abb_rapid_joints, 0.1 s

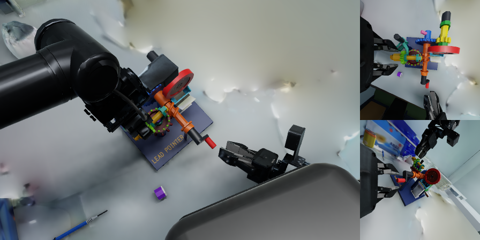R joints 44 -47 27 -121 -60 -12 3, 226 -115 136, 72 61 -34, 25 -68 -69, 36. L joints -95 27 -107 -102 114 72 18, 345 74 227, -7 -6 -100, -92 -39 9, 36. Camera 164 42 907, 23 -9 -97, -36 -93 0
T_ROB_R: MoveAbsJ [43.8,-46.9,26.5,-121.0,-59.5,-11.7,2.8], vmax, fine, tool0;
T_ROB_R: g_MoveTo 36.3;
T_ROB_L: MoveAbsJ [-94.5,26.8,-106.6,-101.6,114.0,71.7,18.0], vmax, fine, tool0;
T_ROB_L: g_MoveTo 36.3;

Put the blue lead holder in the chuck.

T_ROB_R: g_MoveTo 35.5;
T_ROB_L: MoveAbsJ [-98.0,26.9,-108.4,-102.4,115.6,71.3,17.0], vmax, fine, tool0;
T_ROB_L: g_MoveTo 37.2;
